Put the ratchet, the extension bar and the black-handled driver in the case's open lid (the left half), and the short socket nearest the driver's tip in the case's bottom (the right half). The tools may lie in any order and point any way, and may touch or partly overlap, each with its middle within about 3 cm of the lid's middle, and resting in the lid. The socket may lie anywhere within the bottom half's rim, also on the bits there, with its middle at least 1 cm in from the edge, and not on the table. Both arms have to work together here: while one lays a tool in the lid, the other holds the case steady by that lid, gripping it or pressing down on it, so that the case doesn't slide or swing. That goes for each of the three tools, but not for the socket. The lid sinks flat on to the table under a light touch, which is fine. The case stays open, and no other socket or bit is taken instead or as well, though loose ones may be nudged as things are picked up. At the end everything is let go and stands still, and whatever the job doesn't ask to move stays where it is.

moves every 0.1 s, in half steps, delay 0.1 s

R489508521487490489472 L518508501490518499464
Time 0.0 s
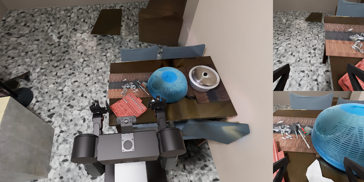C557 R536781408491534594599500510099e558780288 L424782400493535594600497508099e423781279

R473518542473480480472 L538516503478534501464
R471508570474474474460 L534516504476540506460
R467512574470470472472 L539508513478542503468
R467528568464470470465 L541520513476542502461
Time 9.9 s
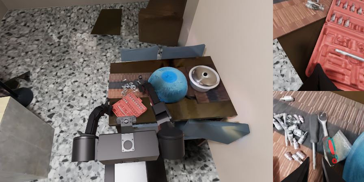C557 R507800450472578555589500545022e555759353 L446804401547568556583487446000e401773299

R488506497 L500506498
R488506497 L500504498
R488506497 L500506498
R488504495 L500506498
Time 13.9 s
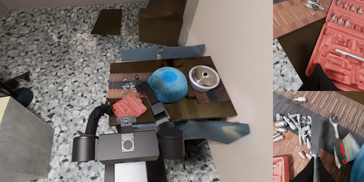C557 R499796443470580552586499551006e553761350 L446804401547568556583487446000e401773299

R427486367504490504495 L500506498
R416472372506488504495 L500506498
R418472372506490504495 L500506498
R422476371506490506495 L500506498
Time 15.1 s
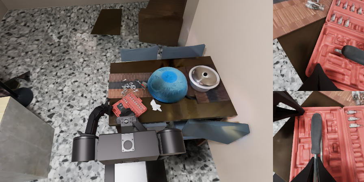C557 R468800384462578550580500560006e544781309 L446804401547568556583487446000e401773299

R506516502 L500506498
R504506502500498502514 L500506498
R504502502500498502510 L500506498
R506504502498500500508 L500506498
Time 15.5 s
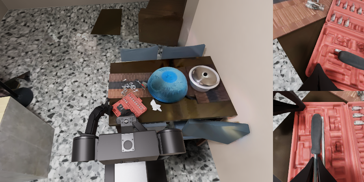C557 R468803383462578550579500561011e545781310 L446804401547568556583487446000e401773299

R504502502 L500506498
R504502502 L500506498
R504502502 L500504498
R504502502 L500506498
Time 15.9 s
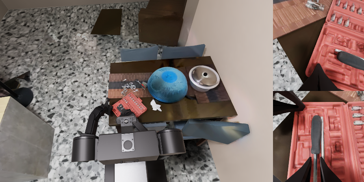C557 R468803383462578549579500561015e546781310 L446804401547568556583487446000e401773299

L500506498
L500504498
L500506498
L500506498
L500504498
L500504498
L500504498
R500476500 L500504498
R502452500 L500506498
R516434531 L500504498
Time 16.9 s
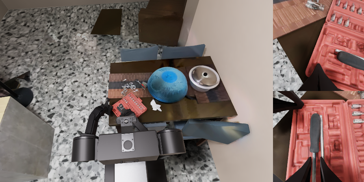C557 R469803383463580547579500561015e546780312 L446804401547568556583487446000e401773299

R530428564506500502500 L500506498
R563448606506504498509 L500506498
R578472621504504498509 L500504498
R588496624500504494510 L500504498
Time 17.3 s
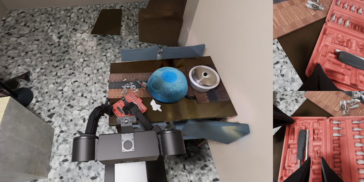C557 R474793393461579547578501563018e549778320 L446804401547568556583487446000e401773299

R588506620498504494506 L500504498
R584506622500506494506 L500506498
R584508622498506494500 L500506498
R584512618496504496500 L500504498
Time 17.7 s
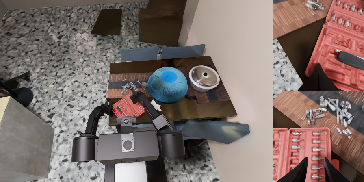C557 R492792420464580548578498562030e558769337 L446804401547568556583487446000e401773299

R588514620496504496500 L500506498
R588516616496506494500 L500504498
R583518610494506494500 L500506498
R553530582494504496500 L500504498
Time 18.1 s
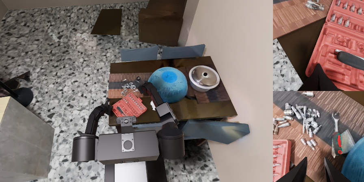C557 R507792443466581548578496562030e563757352 L446804401547568556583487446000e401773299

R530544560494506498500 L500506498
R506548526494502498500 L500504498
R492546503492500495500 L500504498
R480526499 L500504498
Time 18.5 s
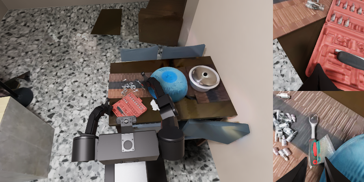C557 R515797455468582547581497559030e562747362 L446804401547568556583487446000e401773299

R482512503 L500504498
R486498505 L500504498
R486498499 L500504498
R486500497 L500504498
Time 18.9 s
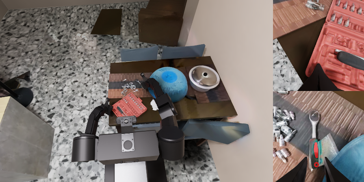C557 R514800455468583546581498559030e560747363 L446804401547568556583487446000e401773299

R484500497 L500506498
R486500497 L500504498
R486502497 L500504498
R492502497 L500504498
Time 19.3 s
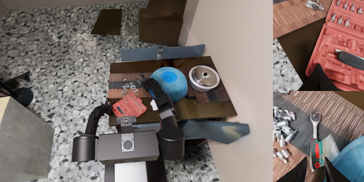C557 R513800455469583546581498559030e560747363 L446804401547568556583487446000e401773299

L500504498
L500504498
L500504498
R493514508502502500500 L500504498
R489528513502504500500 L500506498
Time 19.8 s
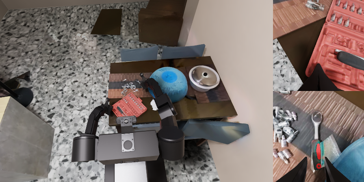C557 R513800455469583546580497559030e559747363 L446804401547568556583487446000e401773299

R487538509 L500504498
R493532514 L500504498
R501522514 L500504498
R503522508496504498500 L500504498
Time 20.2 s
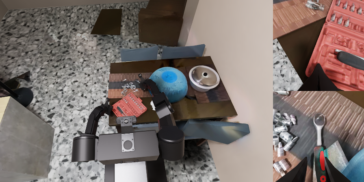C557 R509805458468581549581497559030e554745366 L446804401547568556583487446000e401773299

R504518500496502498493 L500504498
R504512500496502498493 L500504498
R504504502498502500492 L500504498
L500504498
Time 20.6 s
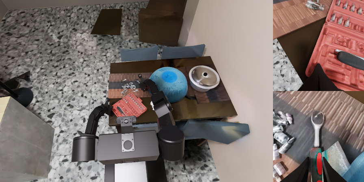C557 R509808459469582548581497558023e552742368 L446804401547568556583487446000e401773299

R502502500500500500478 L500506498
R502502500500500500480 L500504498
R502502502500500500481 L500506498
R502502500500500500481 L500506498
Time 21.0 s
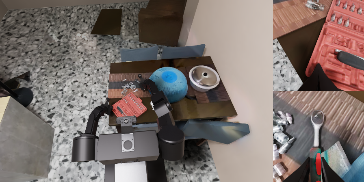C557 R509808459469582547581497558020e551742368 L446804401547568556583487446000e401773299

R502502500500500500481 L500504498
L500504498
L500504498
L500504498
L500504498
L500506498
L500504498
L500504498
L500506498
R504480496 L500504498
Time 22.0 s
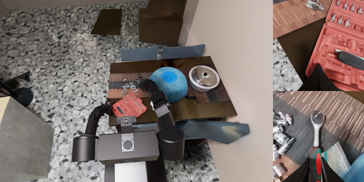C557 R509808459469582548581497558020e551741369 L446804401547568556583487446000e401773299

R504460494 L500504498
R493432480 L500504498
R484410467506500506490 L500504498
R452420433509496509490 L500506498
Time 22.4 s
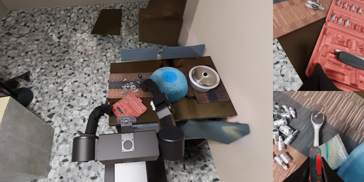C557 R510803454473586543581496558020e555747363 L446804401547568556583487446000e401773299

R426442401509494509490 L500504498
R416466374507492511490 L500504498
R419474370507494509490 L500506498
R416464374507494509490 L500504498
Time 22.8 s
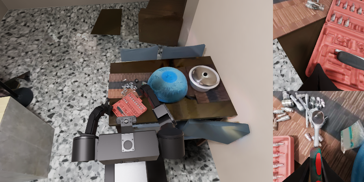C557 R502799433472586543581497558020e559762347 L446804401547568556583487446000e401773299

R412458376509492509490 L500506498
R412462374509492509490 L500506498
R417470368505494508490 L500504498
R423480369503494508490 L500506498
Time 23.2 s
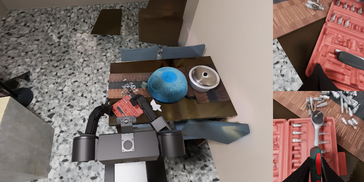C557 R490796412471584545581496559019e556772333 L446804401547568556583487446000e401773299

R422482373503492510490 L500504498
R447508416501496508490 L500506498
R469532458502498506490 L500506498
R493534491 L500506498
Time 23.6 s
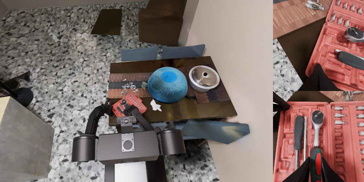C557 R476799388466583544578499562019e550779317 L446804401547568556583487446000e401773299

R500528498 L500506498
R500514498 L500506498
R502508498 L500506498
R502502498500500502514 L500504498
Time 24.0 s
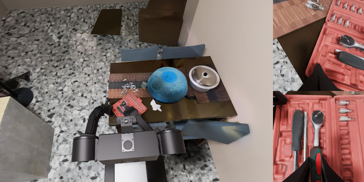C557 R476804388467583545579498562019e550779315 L446804401547568556583487446000e401773299

R502498500500500502508 L500504498
R500498498500500502507 L500506498
L500504498
L500506498
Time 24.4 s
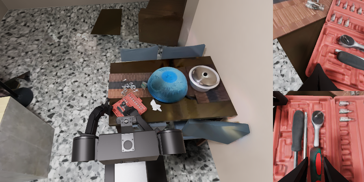C557 R476804388466583545579498562027e550779315 L446804401547568556583487446000e401773299

L500504498
L500504498
L500506498
L500504498
L500504498
L500504498
L500506498
L500504498
L500504498
R500472502 L500506498
R502444504500502500500 L500504498
R509430551502520504500 L500504498
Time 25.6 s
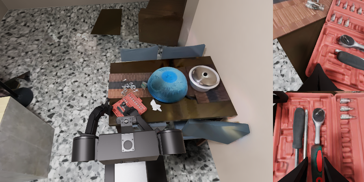C557 R476803386468584543578498562027e549779316 L446804401547568556583487446000e401773299

R518432597502538506500 L500504498
R521452634502550506506 L500506498
R529484640498556504506 L500506498
R535510637490558501506e446462591 L500504498
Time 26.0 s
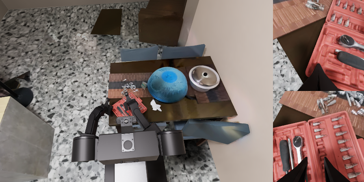C557 R481792404477583551593503537030e541777325 L446804401547568556583487446000e401773299

R533512637490556501500e451450601 L500506498
R535512641492554499500 L500506498
R531518634490554503500 L500504498
R530542594490534501500 L500504498
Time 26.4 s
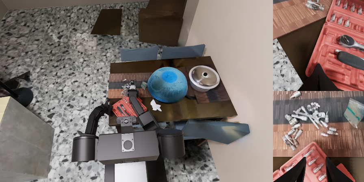C557 R489792432497584554600507496034e531768342 L446804401547568556583487446000e401773299

R534558560490516499500e500454558 L500504498
R533564522490508499500e518476531 L500504498
R539548515495504492500 L500504498
R519518511 L500506498
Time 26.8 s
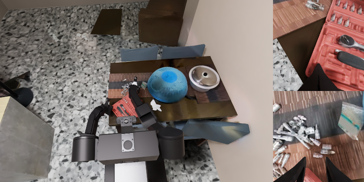C557 R493801443501586551598508483034e528761352 L446804401547568556583487446000e401773299

R507502511 L500504498
R503492512 L500506498
R501492508e509488515 L500504498
R501492508e509488515 L500506498
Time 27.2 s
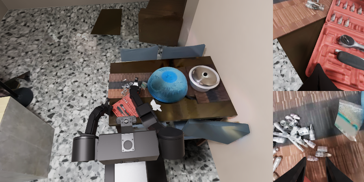C557 R494804443502587550598508483034e529760352 L446804401547568556583487446000e401773299

R509490513 L500504498
R507490511 L500506498
R504494506 L500504498
R504498502 L500506498
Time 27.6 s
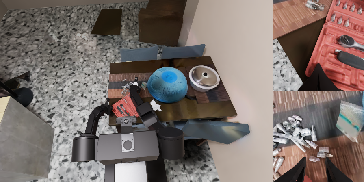C557 R494803444502586550598508483034e530759353 L446804401547568556583487446000e401773299

L500504498
L500504498
L500504498
L500506498
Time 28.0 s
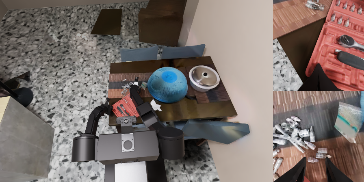C557 R495803444502586551598508483034e530759354 L446804401547568556583487446000e401773299

L500504498
L500504498
R504504504500496500500 L500504498
R509510509500492500500 L500504498
R517518511498494500500 L500504498
R521522511498496500500 L500504498
R513518509 L500504498
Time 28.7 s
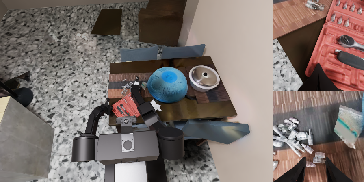C557 R497805446501586551599507488034e532758355 L446804401547568556583487446000e401773299

R510516505e515490513 L500506498
R506512502e513490513 L500504498
R510506505 L500504498
R502504500 L500504498
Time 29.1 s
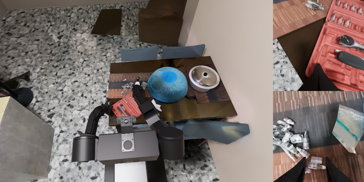C557 R499807447500586551599507488034e534757357 L446804401547568556583487446000e401773299

R496504498 L500504498
R496502498 L500504498
R496502498 L500504498
R496500498 L500504498
R496502498 L500504498
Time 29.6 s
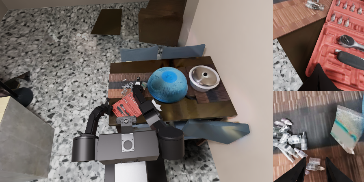C557 R499807448500586551599507488034e534757357 L446804401547568556583487446000e401773299

L500504498
L500504498
R498500500500500500496 L500504498
L500506498
L500504498
L500506498
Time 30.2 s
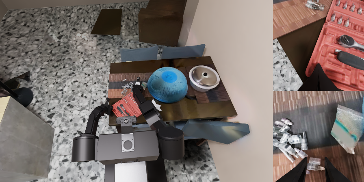C557 R499807448500586551599507488031e534757357 L446804401547568556583487446000e401773299

L500504498
L500506498
R500502500500500500495 L500504498
R500502500500500500495 L500504498
R502504500498500500493 L500504498
R502504500 L500504498
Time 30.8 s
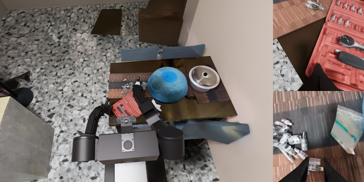C557 R499807448500586551599507488026e534757357 L446804401547568556583487446000e401773299

R502502500500500500489 L500504498
R502502500500500500492 L500504498
R500502500500500502494 L500506498
R500502500500500502494 L500504498
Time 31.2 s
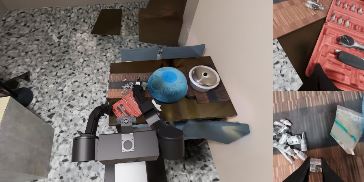C557 R499808448500586550599507488019e534756357 L446804401547568556583487446000e401773299

R502502498500500500494 L500504498
R500502500500500500504 L500504498
L500504498
L500504498
L500506498
L500504498
L500506498
L500504498
L500506498
R502480498500500500506 L500506498
R500458498 L500504498
R491428481506494500500 L500504498
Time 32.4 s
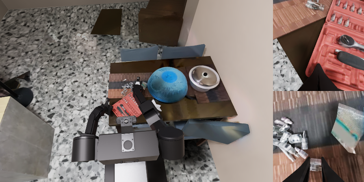C557 R499807447499588548599508488019e535757357 L446804401547568556583487446000e401773299

R482410463510488499500 L500504498
R459434417516478501500 L500504498
R442460384520472501500 L500504498
R433484359516468503500e538562412 L500504498
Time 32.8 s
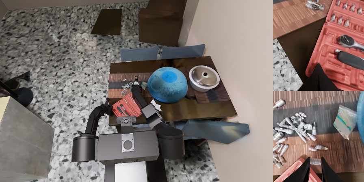C557 R496795439497586550600507495019e539761352 L446804401547568556583487446000e401773299

R435484359516468503500e536550418 L500504498
R458498409516478501500 L500504498
R471524448512488503500 L500506498
R490538475504494500500 L500504498
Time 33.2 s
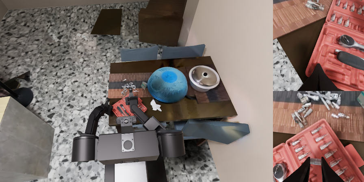C557 R484797413485581557599508515019e545772335 L446804401547568556583487446000e401773299

R497534486 L500504498
R500520496 L500504498
R500512498 L500504498
R498506496500500502514 L500504498
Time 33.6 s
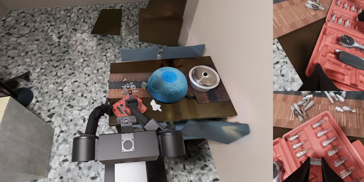C557 R484802412485580558598507516019e545774332 L446804401547568556583487446000e401773299

R498502494498500502514 L500504498
R498500494498500500510 L500504498
L500504498
L500504498
